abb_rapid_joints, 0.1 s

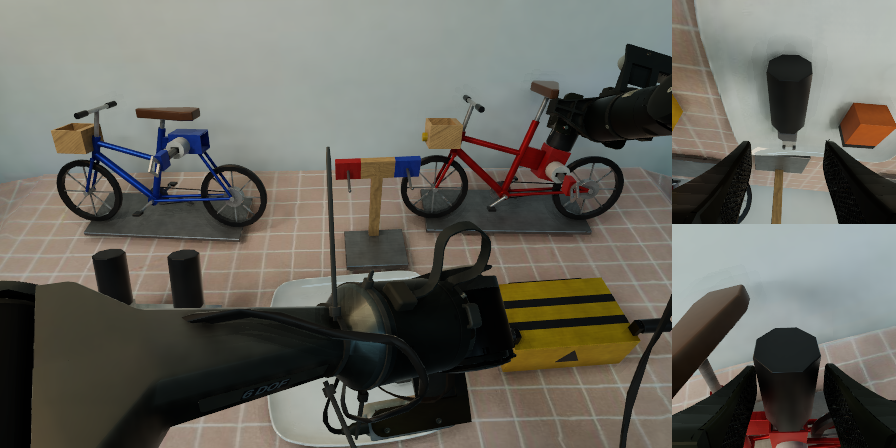R joints -7 119 -93 26 19 -13, 582 -336 168, 79 4 -61, -14 -96 -25, 49. L joints -64 115 -86 32 57 90, 278 -54 93, 48 2 -87, -13 99 -5, 51. Camera 15 16 541, 70 1 -72, 0 -100 -2
T_ROB_R: MoveAbsJ [-7.0,118.5,-92.6,26.0,18.6,-12.8], vmax, fine, tool0;
T_ROB_R: g_MoveTo 48.7;
T_ROB_L: MoveAbsJ [-63.5,115.4,-86.3,31.5,57.3,90.4], vmax, fine, tool0;
T_ROB_L: g_MoveTo 50.6;

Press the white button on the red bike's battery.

T_ROB_R: MoveAbsJ [-6.8,118.5,-92.6,25.5,18.6,-12.4], vmax, fine, tool0;
T_ROB_R: g_MoveTo 47.9;
T_ROB_L: MoveAbsJ [-63.6,114.3,-86.8,32.0,58.1,90.9], vmax, fine, tool0;
T_ROB_L: g_MoveTo 51.5;
